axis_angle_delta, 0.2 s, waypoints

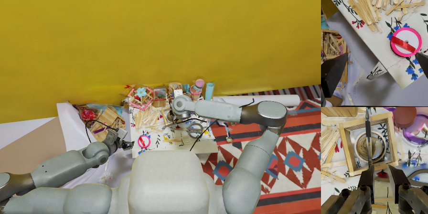R 464 -77 124, 23 2 -97, 11 -99 1, 19. L 333 201 129, 46 -29 -84, -53 -85 0, 88. Camera 9 9 1287, 40 1 -92, -2 -100 -2

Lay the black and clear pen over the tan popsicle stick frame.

right position: -1.5 -1.0 3.5; rotation: 0.69 -0.23 -0.69 0.7; gripper: 2.0
left position: 0.1 0.0 0.0; rotation: 0.67 0.74 -0.05 0.5; gripper: 8.9
